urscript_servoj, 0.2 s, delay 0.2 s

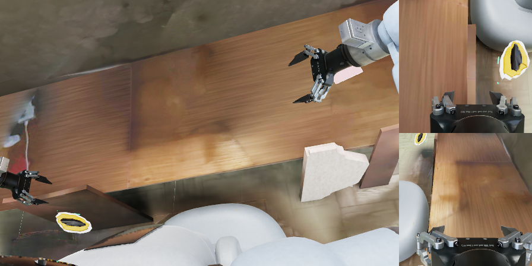R joints -33 17 5 81 28 -3 -85, 425 -350 253, 7 67 -74, 99 -10 0, 103. L joints 26 -7 26 -84 -8 -1 79, 287 487 101, -23 -22 -95, -97 0 23, 68. Camera 108 -228 1021, 29 17 -94, -14 -97 -21
servoj([-0.5702, 0.3013, 0.0844, 1.4190, 0.4836, -0.0478, -1.4830]) # right
rq_move(0) # right
servoj([0.4561, -0.1298, 0.4461, -1.4725, -0.1407, -0.0190, 1.3862]) # left
rq_move(86) # left

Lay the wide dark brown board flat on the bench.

servoj([-0.4657, 0.2965, -0.0179, 1.3967, 0.4906, -0.0111, -1.5228]) # right
servoj([0.4911, -0.1477, 0.4679, -1.4485, -0.1310, -0.0375, 1.3369]) # left
rq_move(89) # left
